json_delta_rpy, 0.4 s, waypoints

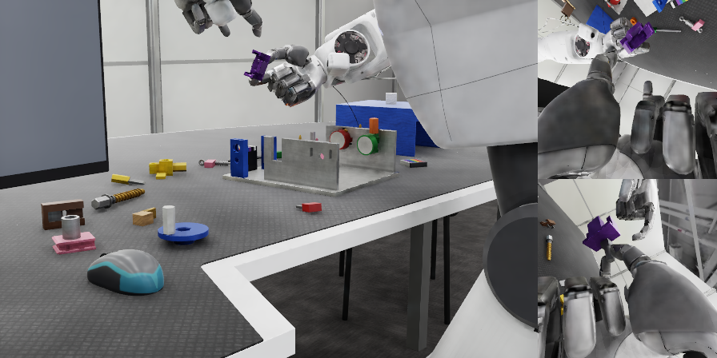R 471 19 217, -23 95 21, -48 -30 82, 10, tips -47 -87 192, -46 -104 192, -28 -79 94, -8 -80 88, 11 -86 81. L 454 88 273, 7 -65 -76, 100 8 2, 60, tips -56 65 193, -56 137 194, -26 85 90, -5 87 85, 13 92 75. Camera -397 926 251, 67 -72 -20, -73 -68 0

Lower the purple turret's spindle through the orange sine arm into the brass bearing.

{"right": {"position": {"x": -0.5, "y": 2.1, "z": -4.3}, "rotation": {"roll": 3.2, "pitch": 9.3, "yaw": -5.8}, "grip": 0.00, "index": {"index_x": 0.1, "index_y": 0.2, "index_z": -0.1}, "middle": {"middle_x": 0.1, "middle_y": 0.1, "middle_z": 0.1}}, "left": {"position": {"x": 0.0, "y": -0.1, "z": 0.0}, "rotation": {"roll": -0.6, "pitch": 0.3, "yaw": 0.4}, "grip": 0.65, "thumb": {"thumb_x": 0.4, "thumb_y": 0.9, "thumb_z": 0.0}, "index": {"index_x": 0.4, "index_y": -0.9, "index_z": 0.0}}}
